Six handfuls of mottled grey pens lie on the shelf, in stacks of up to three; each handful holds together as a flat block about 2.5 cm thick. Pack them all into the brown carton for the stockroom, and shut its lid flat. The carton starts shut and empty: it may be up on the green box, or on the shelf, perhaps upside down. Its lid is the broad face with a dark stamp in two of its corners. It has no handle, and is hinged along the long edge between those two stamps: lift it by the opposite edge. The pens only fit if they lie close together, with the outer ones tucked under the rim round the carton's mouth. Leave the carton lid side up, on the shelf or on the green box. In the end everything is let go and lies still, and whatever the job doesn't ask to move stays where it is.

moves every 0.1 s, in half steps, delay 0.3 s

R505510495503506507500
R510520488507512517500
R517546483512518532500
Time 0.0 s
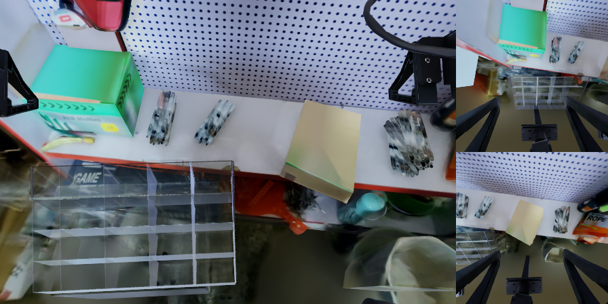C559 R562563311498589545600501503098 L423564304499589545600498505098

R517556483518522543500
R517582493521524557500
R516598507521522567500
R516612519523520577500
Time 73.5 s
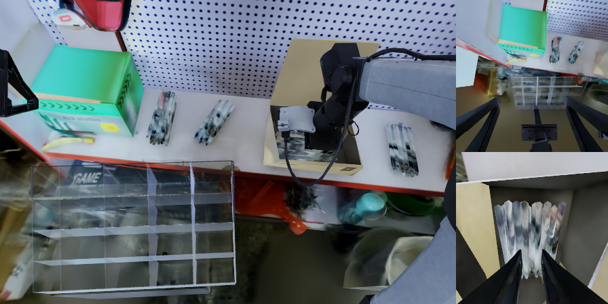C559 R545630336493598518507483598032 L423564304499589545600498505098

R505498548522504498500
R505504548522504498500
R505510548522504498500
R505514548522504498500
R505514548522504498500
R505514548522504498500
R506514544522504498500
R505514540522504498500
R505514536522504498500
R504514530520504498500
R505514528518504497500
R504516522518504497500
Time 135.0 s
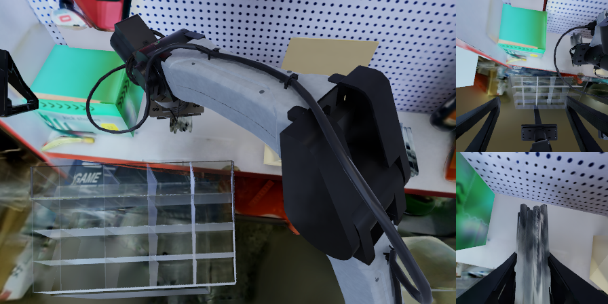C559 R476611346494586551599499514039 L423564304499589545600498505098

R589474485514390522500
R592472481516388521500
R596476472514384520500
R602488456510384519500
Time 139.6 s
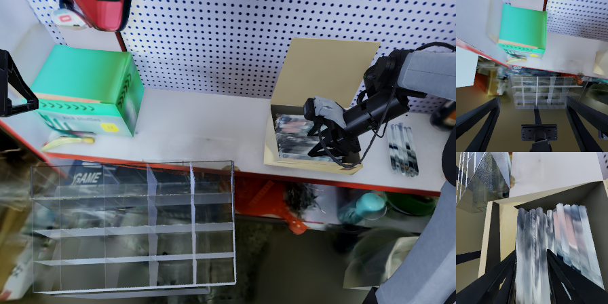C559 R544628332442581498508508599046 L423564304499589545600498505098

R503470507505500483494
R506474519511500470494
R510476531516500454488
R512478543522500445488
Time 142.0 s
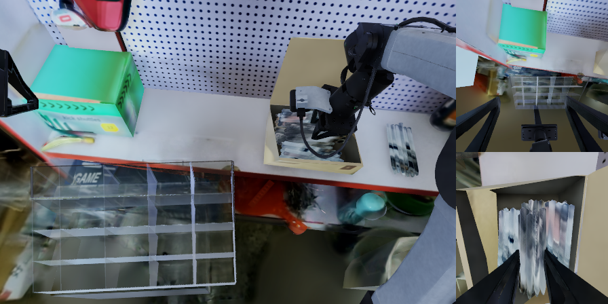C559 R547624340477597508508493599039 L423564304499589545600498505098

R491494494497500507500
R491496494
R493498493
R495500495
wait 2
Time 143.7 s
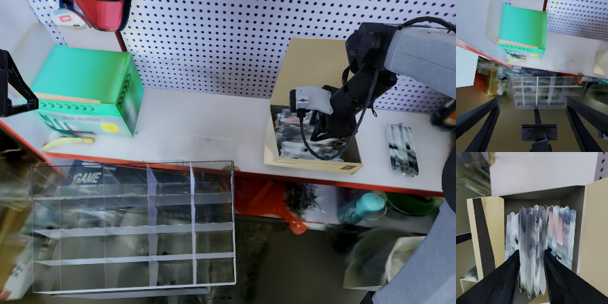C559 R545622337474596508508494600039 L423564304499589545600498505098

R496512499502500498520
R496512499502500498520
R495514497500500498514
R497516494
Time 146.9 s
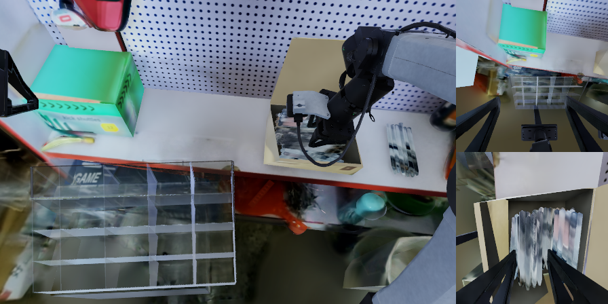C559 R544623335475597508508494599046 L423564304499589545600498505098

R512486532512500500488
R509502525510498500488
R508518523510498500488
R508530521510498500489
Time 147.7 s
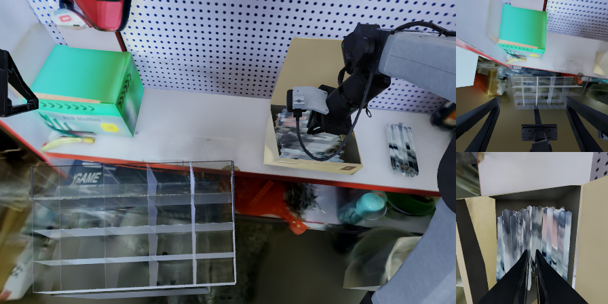C559 R545624340475596512509490599011 L423564304499589545600498505098

R510528488489498498518
R509526470482498499529
R509524470481498497519
R507512474486498499528
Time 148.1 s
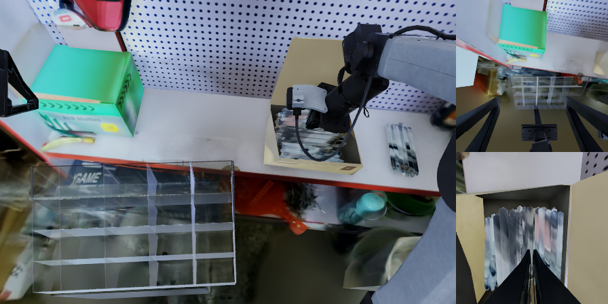C559 R545625344474595517509485598012 L423564304499589545600498505098

R507518470486498499524
R508530476487498496515
R510534490493498495500
R511534494495498495500
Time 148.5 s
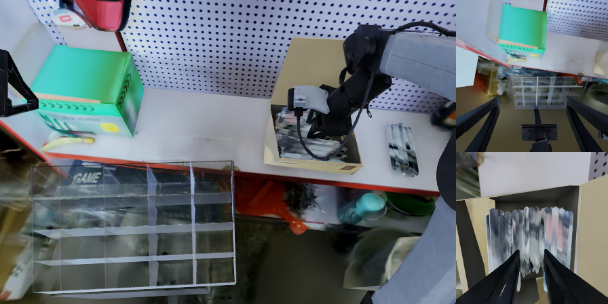C559 R545624340472596510510492599045 L423564304499589545600498505098

R511534494495498495500
R511534494495498495500
R511534494495498495500
R511534494495498495500
R511534494495498495500
R511534494495498495500
R511534494495498495500
R511534494495498495500
R511534494495498495500
R511534494495498495500
R511534494495498495500
R511532494495498495500
R511518496495498495494
R511502496495498495494
R512502498495498495488
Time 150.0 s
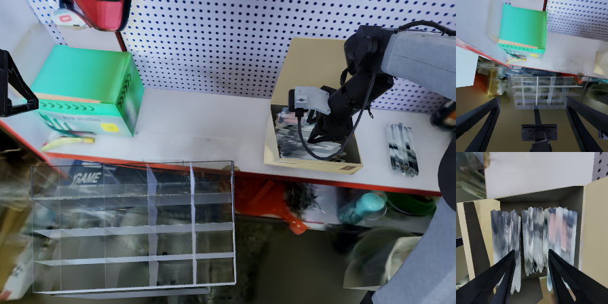C559 R545624339472596509510494599052 L423564304499589545600498505098

R513502502497498494488
R511502504499498494488
R512502508503498495488
R512500512503498495488
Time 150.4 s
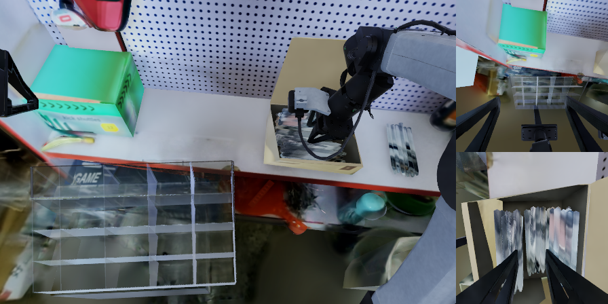C559 R545624337472596506510496599040 L423564304499589545600498505098

R510500512503496495488
R508500511504496497488
R503500504502498500489
R498494500502500502491
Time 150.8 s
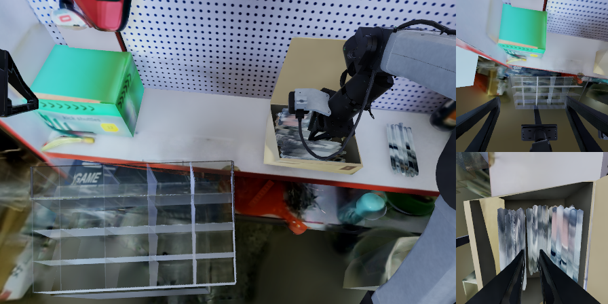C559 R546625338474596505509497600020 L423564304499589545600498505098

R496492501502500502494
R496492499502500502495
R496492499
R496494499
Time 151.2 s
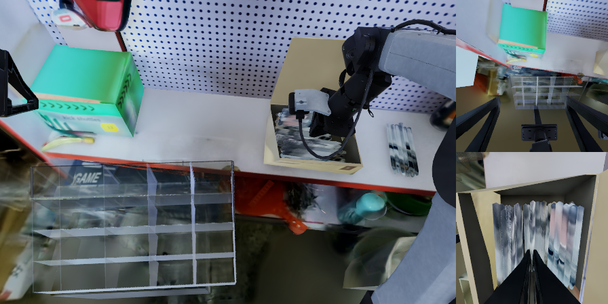C559 R546626338476597505508497600004 L423564304499589545600498505098

R498494498
R498494498
R497508496500500502504
R497522494
R496528489494500503500
R495526487493500503500
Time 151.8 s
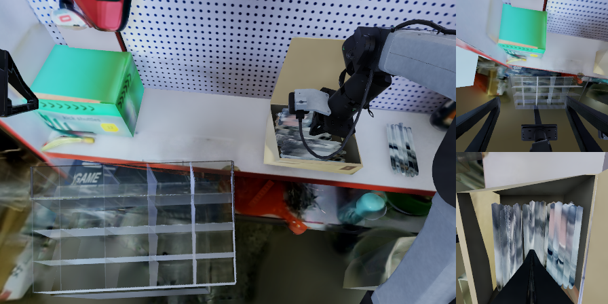C559 R546626338476597506508496600000 L423564304499589545600498505098

R495518485489500504500
R494518477484500503500
R492518469480500504500
R493518463476500504500
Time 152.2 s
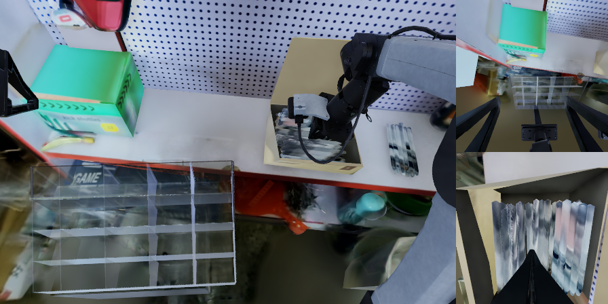C559 R546628337476597505508497600000 L423564304499589545600498505098

R496518468480500504500
R495518474482500503500
R494518479484500503500
R494516479484500503500
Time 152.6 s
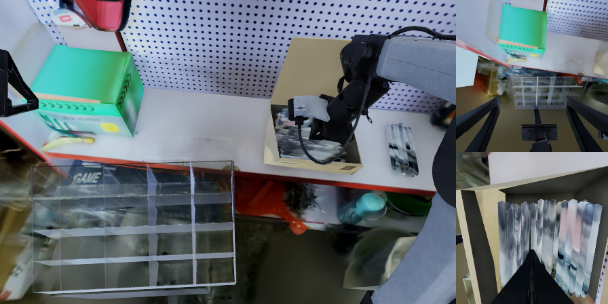C559 R546628335475597502508500600000 L423564304499589545600498505098

R496516478484500503500
R496516478484500503500
R496516478486500503500
R497508486490500502500
hold
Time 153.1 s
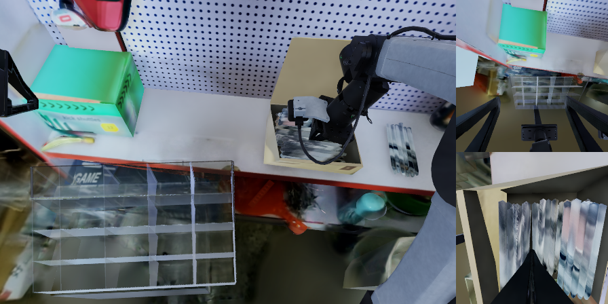C559 R546629334475597499508503600000 L423564304499589545600498505098

R498498502
R499498504
R499498504
R501498504
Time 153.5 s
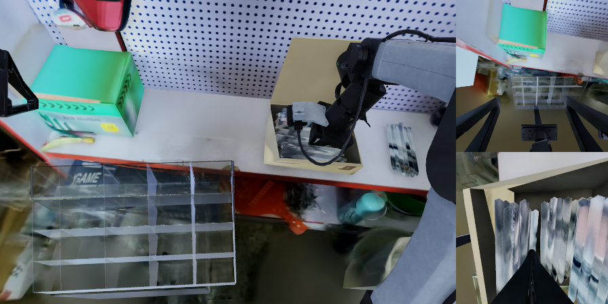C559 R546630332474596493508509599000 L423564304499589545600498505098

R501498504
R501498504
R499498504
R499498504
R501500504
R501500504
R502480512512500500514
R501462518524500498506
R504414511526502497506
R506372497526504497500
R540380497518532499505
R575410496510560500500
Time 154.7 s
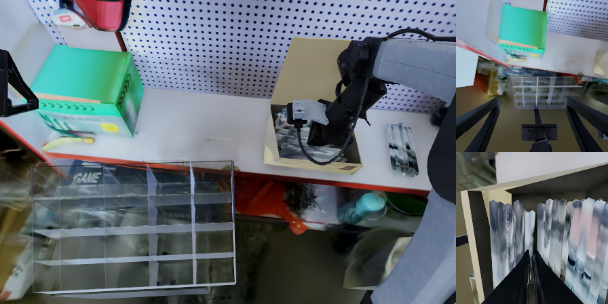C559 R546627333474597499508504600006 L423564304499589545600498505098

R605460497500584502500
R615492497496596503500
R612504501496600503506
R611504506498602500506
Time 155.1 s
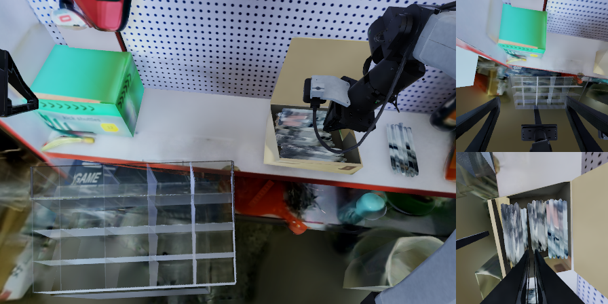C559 R552612334475596511523495597010 L423564304499589545600498505098

R616500513502604498515
R621502516501606496513
R623504516501606496524
R625508515499608496518
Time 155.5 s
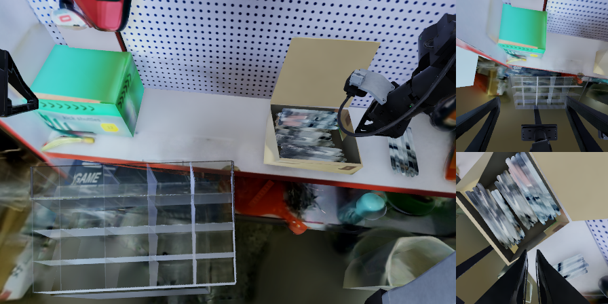C559 R570614333479596517566501575018 L423564304499589545600498505098

R626512519499606496528
R628512521499606496519
R610530520501590494519
R593548517501574494510
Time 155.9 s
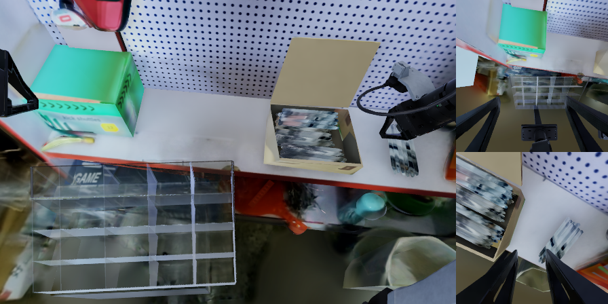C559 R587615333488597523594504532049 L423564304499589545600498505098

R560558515503548493505
R539558515504530491500
R525540512504516491500
R522522510504510491500
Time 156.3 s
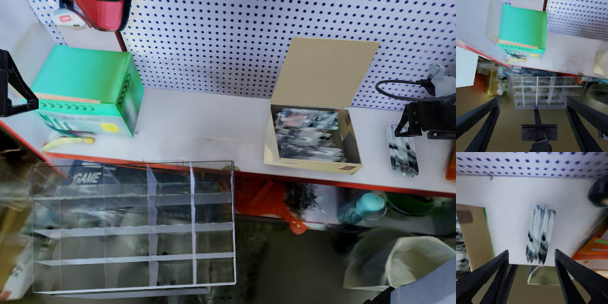C559 R602621334497597523599506489072 L423564304499589545600498505098

R522510510504508489500
R520508507504506491500
R517508505502506491500
R515508503502506491500
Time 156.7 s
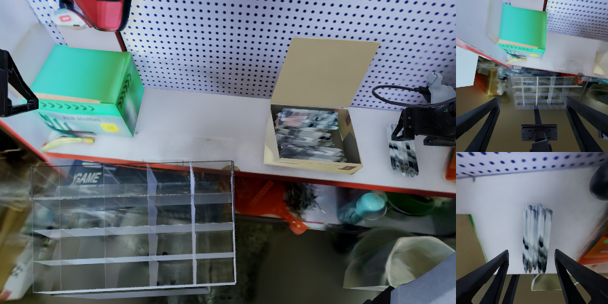C559 R603625334498597523599506485072 L423564304499589545600498505098

R513506502501504494500
R511504502501504496500
R507500503
hold
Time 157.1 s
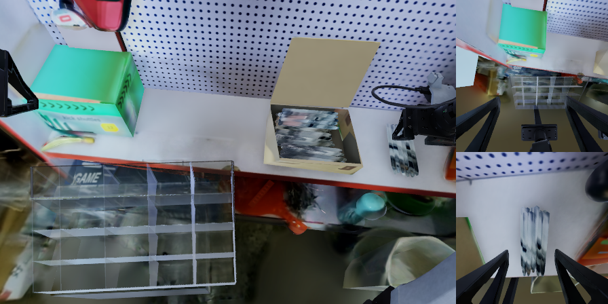C559 R604626335500597524598504483072 L423564304499589545600498505098

hold
hold
hold
hold
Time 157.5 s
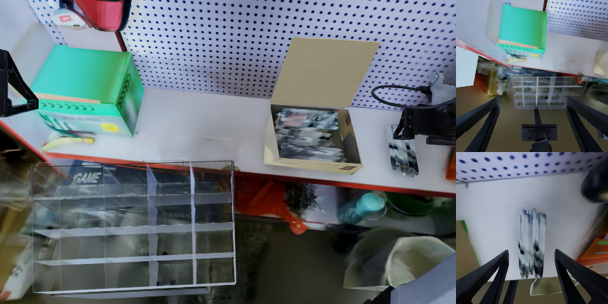C559 R605626336502597525598503482072 L423564304499589545600498505098

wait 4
R499528496498502500500
R499554494498506500500
R499568494500506500500
R502566502502508498500
R508534511505506495500
R512508518509504494500
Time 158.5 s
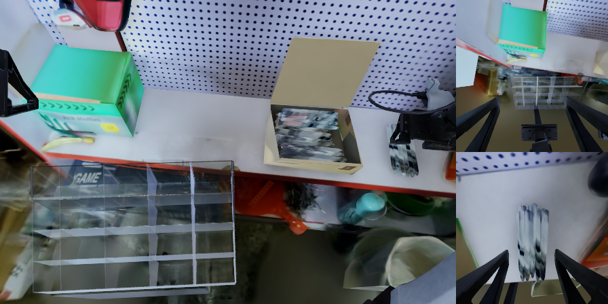C559 R604631334501597523598504481072 L423564304499589545600498505098

R510494519509502494494
R507492515506500497494
R504492511504500497495
R504492509
